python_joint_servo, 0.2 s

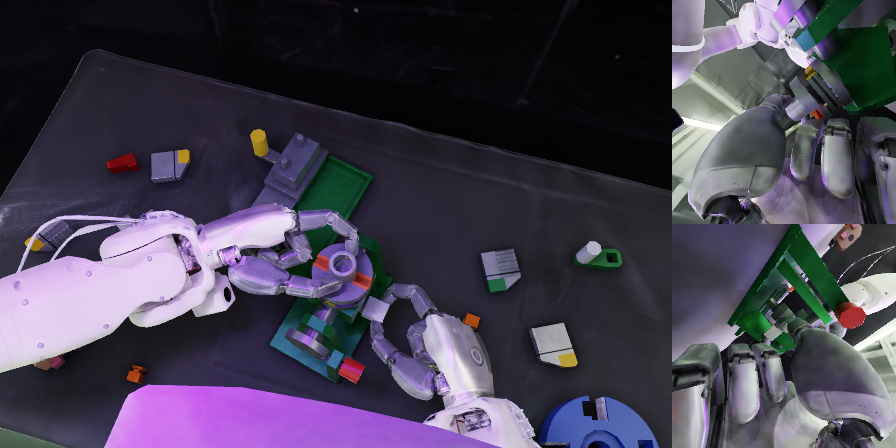R joints 31 -47 16 104 -96 -37 -17, 379 -9 64, 29 84 -46, -94 34 3, 19, tips -41 -81 196, -41 -111 199, -21 -75 99, -2 -79 92, 15 -87 82. L joints 49 -55 14 96 -67 -6 26, 394 48 177, -19 -95 -26, 98 -20 0, 30, tips -46 78 197, -46 118 199, -20 75 102, 0 77 96, 19 83 84. Camera 187 3 796, 38 9 -92, 24 -97 0
right.servo_j([0.536, -0.823, 0.286, 1.811, -1.675, -0.654, -0.298])
right.gripper.move(0.019)
right.move_thumb(-0.041, -0.081, 0.196)
right.move_index(-0.041, -0.111, 0.199)
right.move_middle(-0.021, -0.075, 0.099)
right.move_ring(-0.002, -0.079, 0.092)
right.move_little(0.015, -0.087, 0.082)
left.servo_j([0.856, -0.963, 0.251, 1.668, -1.164, -0.111, 0.457])
left.gripper.move(0.030)
left.move_thumb(-0.046, 0.078, 0.197)
left.move_index(-0.046, 0.118, 0.199)
left.move_middle(-0.020, 0.075, 0.102)
left.move_ring(0.000, 0.077, 0.096)
left.move_little(0.019, 0.083, 0.084)

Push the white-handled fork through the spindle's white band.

right.servo_j([0.540, -0.814, 0.283, 1.809, -1.680, -0.650, -0.303])
right.gripper.move(0.000)
right.move_index(-0.041, -0.110, 0.199)
left.gripper.move(0.000)
left.move_index(-0.045, 0.117, 0.199)
left.move_ring(0.000, 0.077, 0.095)
